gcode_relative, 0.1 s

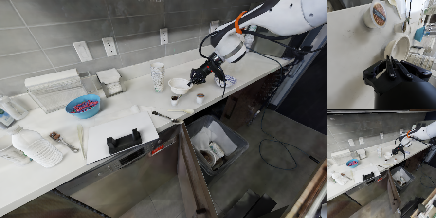R 759 -23 59, 31 62 -72, 31 65 69, 7. Camera 245 466 451, 67 -37 -65, -52 -85 -5

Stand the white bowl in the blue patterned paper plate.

G91 G1 X0.1 Y0.1 Z3.5 A0.0 B0.0 C0.0 S7.5
